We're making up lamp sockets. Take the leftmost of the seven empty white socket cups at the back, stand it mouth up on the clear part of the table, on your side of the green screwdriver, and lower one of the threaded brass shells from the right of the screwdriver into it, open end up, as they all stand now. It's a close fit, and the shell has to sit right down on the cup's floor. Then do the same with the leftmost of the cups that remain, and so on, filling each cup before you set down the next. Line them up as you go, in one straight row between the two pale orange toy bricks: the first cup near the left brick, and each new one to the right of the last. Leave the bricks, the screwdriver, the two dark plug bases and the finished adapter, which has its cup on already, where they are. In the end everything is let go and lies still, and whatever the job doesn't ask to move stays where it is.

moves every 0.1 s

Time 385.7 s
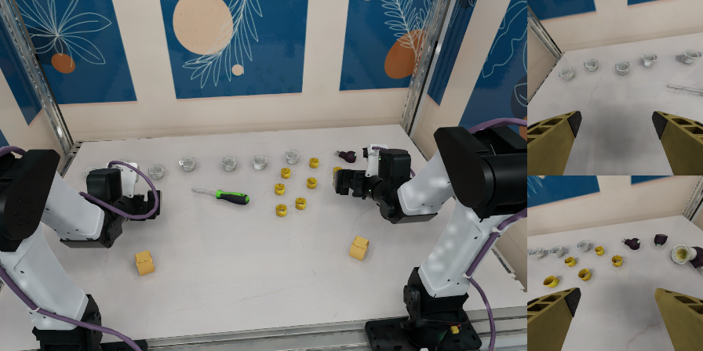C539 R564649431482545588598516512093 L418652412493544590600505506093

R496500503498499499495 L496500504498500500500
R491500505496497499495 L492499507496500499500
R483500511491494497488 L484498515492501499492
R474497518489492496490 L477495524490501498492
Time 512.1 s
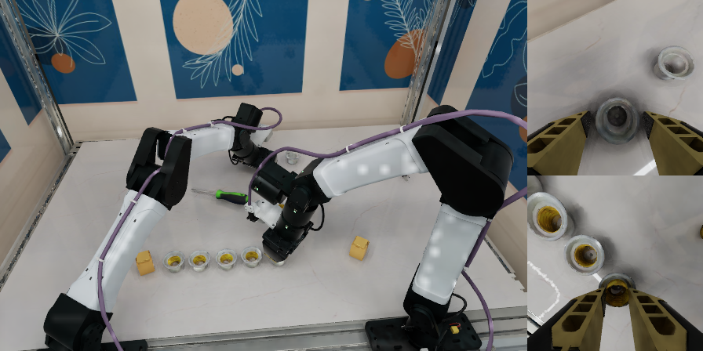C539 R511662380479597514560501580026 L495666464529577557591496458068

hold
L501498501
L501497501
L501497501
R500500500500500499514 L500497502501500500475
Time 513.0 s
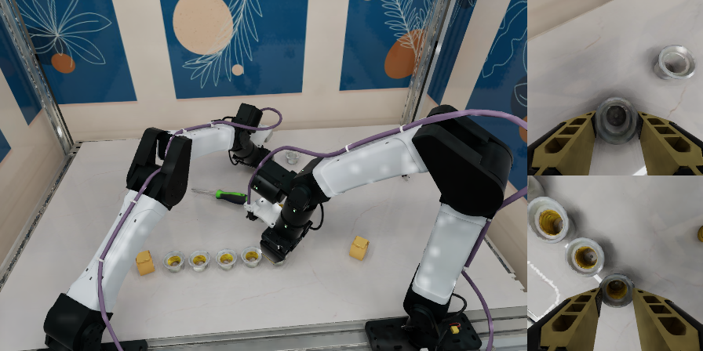C539 R510661381479597515560501580037 L495666464529577557591496458048

R502501499 L500498501
R500496500501500501500 L500492502501500499506
R499490500502500503500 L501487502502500499500
R502480505503502504500 L502474503504500498500
R505471510504504505500 L503462504506501497500
R515469518504508505500 L503448505507502496500
R523471526504511505500 L504435505509503496500
R529478531503512504500 L508425496509507496500
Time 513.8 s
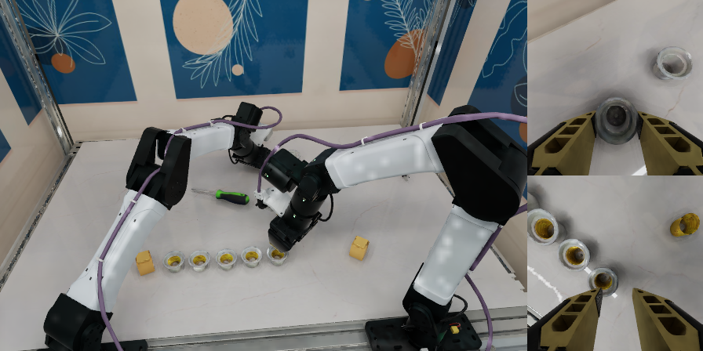C539 R515657384478596517565501576037 L495665463529577557591496458048

R519483521502507503500 L509429496509507496500
R520486519502506503500 L511430488508511496500
R522487521503506503506 L512444476505513498500
R527487527503508504506 L513458463502516499500
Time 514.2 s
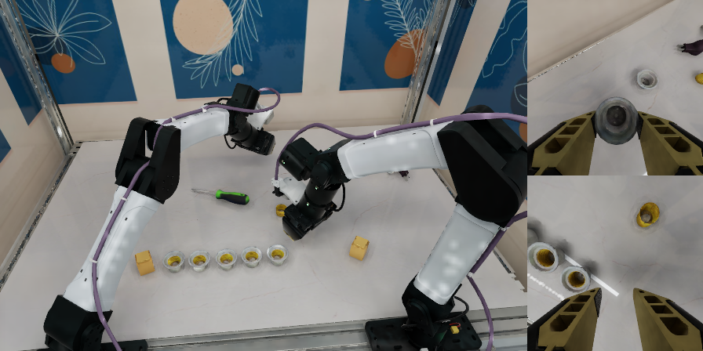C539 R526656392482596520575500566040 L496649462535573559588497452048

R530487529503509504505 L517467455501517500500
R528488528502508503500 L522470452502518499500
R525488529502508504500 L525470453504518497500
R522488532503508504500 L525470456506518496500
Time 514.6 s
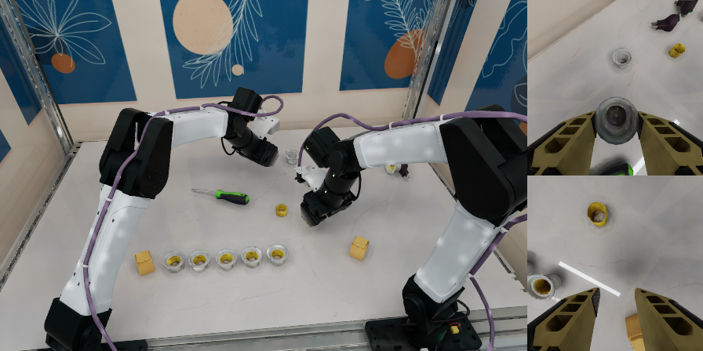C539 R538655401485596523584500554043 L499649446540577549580497441048

R519487536503508504500 L525469459508518495500
R517488539503507504500 L525468461509518494500
R516490542502508503505 L525469461509518494500
R515491542502508503505 L525469460508518494500
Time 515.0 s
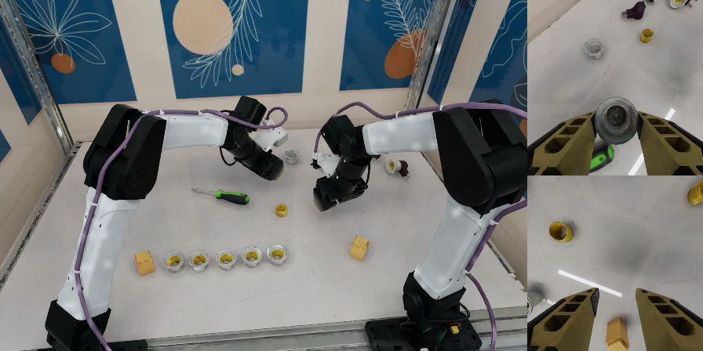C539 R546655411488596525590500543046 L503649433547577543571496430048

R513491543502508503500 L525470460508518494500
R512490544503508503500 L524471459508518494500
R511490545503509503500 L523472458507518494500
R510491546502509503500 L523473457507518494500
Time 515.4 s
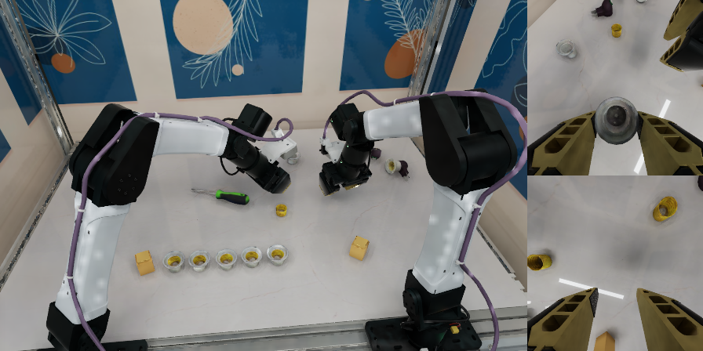C539 R551654424491596527594500534047 L508648420553577536560497420048

R510492546502511503500 L523474457507518494500
R510493546502512503500 L522475456507517494500
R509496545502513502500 L522476456506517494500
R509498546501513502500 L521477456506517494500
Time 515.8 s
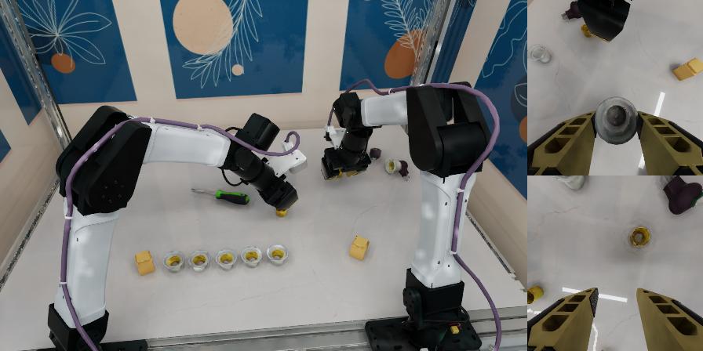C539 R554655438492596528597501523047 L513647407557577529548497412048

R509501546501514501500 L521478456506518493500
R510504545501514501500 L520481455505518493500
R510506540501513500500 L520486456505518493500
R510507536501512499500 L520491457505517493500
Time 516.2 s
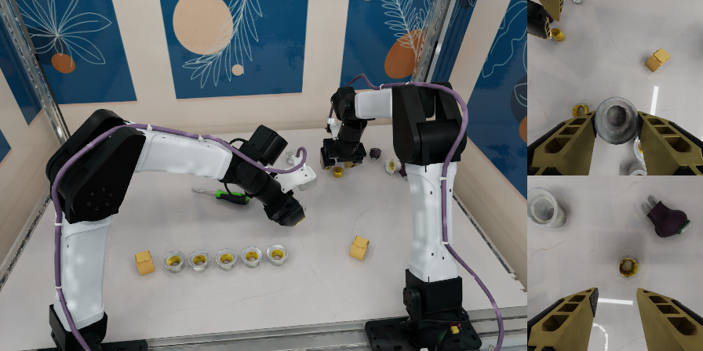C539 R555658450494596528599503512048 L518648394561576521535497406048

R509504528501509499500 L518497463505516493500
R509501521502506499500 L515499469505515493500
R508498515502504499500 L513497477505513493500
R507496512502503499500 L512496483505512493500
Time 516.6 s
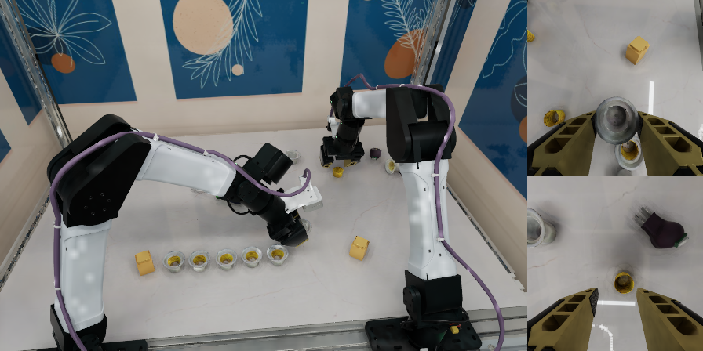C539 R556660455495596528600503508047 L520653386563576514525498403048

R506495510502503499500 L512496486504510493500
R506495508502503499500 L511498486503509493500
R506495508502503499500 L509500487502509494500
R506495508503502499500 L508502487502508495500
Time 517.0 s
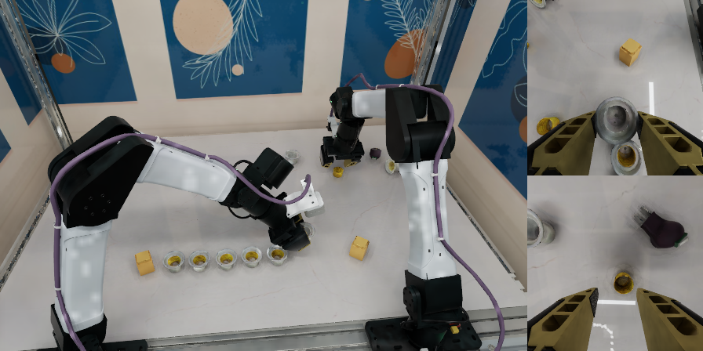C539 R556660455495596527600503507048 L522654384566574513520499402048

R506495508503502499500 L507501489502507496500
R505496507503502499500 L506503488501506496500
R503496507 L506505488500506497500
R501497505 L505508487500505497500
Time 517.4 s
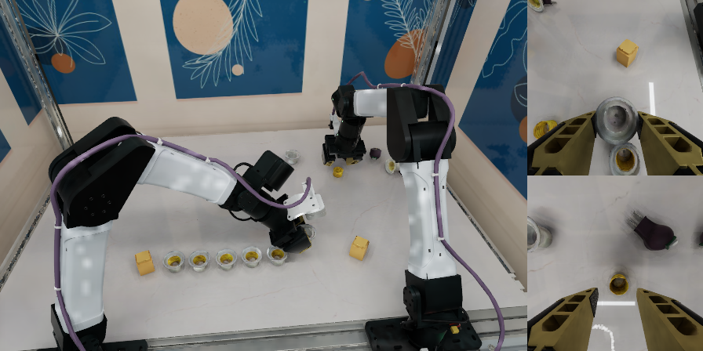C539 R558660456497596529600502505048 L522655383567573513518500402048

R500498504 L505506488500505497500
R499500502 L504504489500505497500
R499500502 L504501492500504497500
R499500502 L504500493500504497500
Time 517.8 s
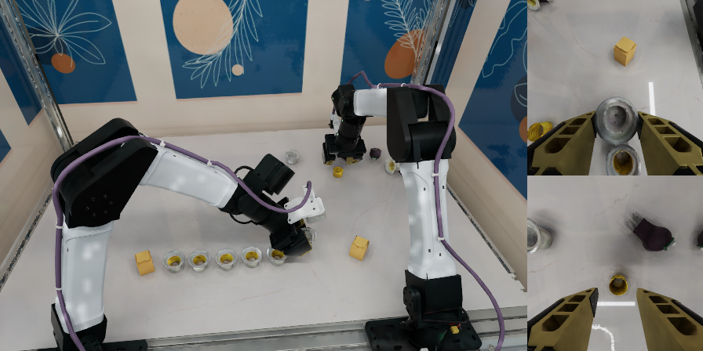C539 R558659456497596529600502505048 L523656382567573512518500402048

R499500502 L504500492500504497500
R499500502 L504500492500504497500
L503500493500504498500
L503499495500503498500
